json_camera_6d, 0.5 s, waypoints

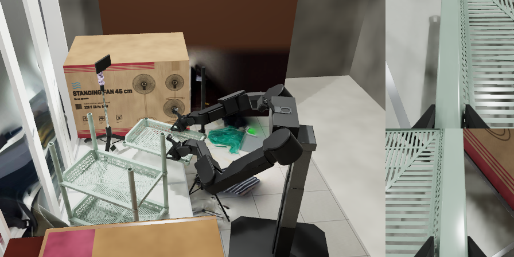R -119 -3 2262, -74 34 58, 36 -52 77, 26. L -139 148 2042, -74 33 58, 37 -52 77, 24. Base. Camera 1422, 0 -83 -56
{"right": {"position": [-0.119, -0.003, 2.262], "rotation": [-0.566, -0.783, -0.260, 0.363, -0.519, 0.774], "gripper": 0.026}, "left": {"position": [-0.139, 0.148, 2.042], "rotation": [-0.557, -0.788, -0.262, 0.374, -0.519, 0.768], "gripper": 0.024}, "base": [0.000, 0.000, 0.000]}

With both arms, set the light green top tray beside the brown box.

{"right": {"position": [-0.120, 0.067, 2.310], "rotation": [-0.578, -0.777, -0.250, 0.362, -0.519, 0.775], "gripper": 0.000}, "left": {"position": [-0.140, 0.217, 2.090], "rotation": [-0.569, -0.783, -0.252, 0.372, -0.518, 0.770], "gripper": 0.000}, "base": [0.000, 0.000, 0.000]}
